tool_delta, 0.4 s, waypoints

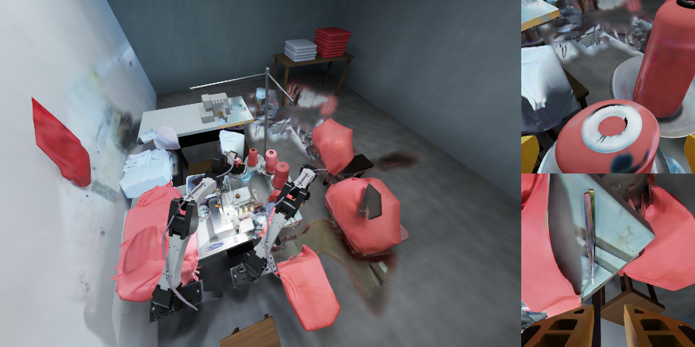R 226 853 426, -10 96 -26, 87 -4 -49, 19. L -156 735 648, 38 41 83, 91 0 -42, 93. Camera 976, 0 80 60, 100 0 0

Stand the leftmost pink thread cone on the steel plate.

R500500500500500500501 L489501516500497499501
